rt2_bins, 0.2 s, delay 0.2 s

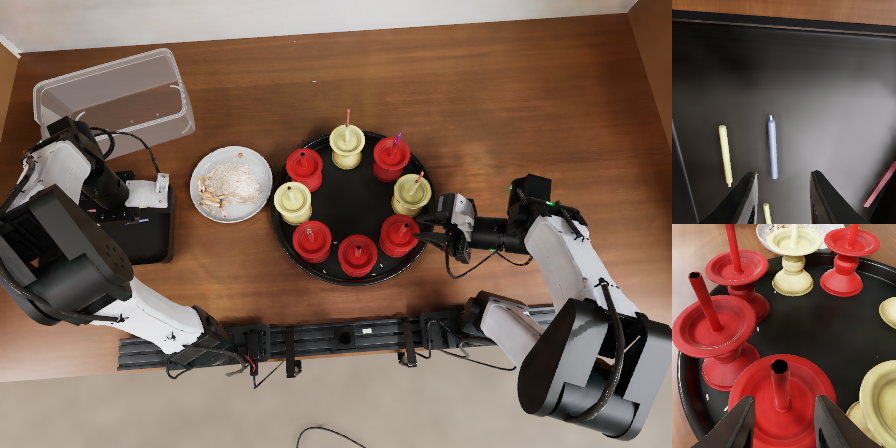R 183 -155 129, 29 85 -43, 95 -33 -2, 31. L 278 419 61, -5 9 -99, -100 -9 4, 24. Camera -8 11 812, 29 -1 -96, -7 -100 -1

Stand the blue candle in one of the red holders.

0 128 128 128 128 128 128 168 128 128 128 128 127 127 189
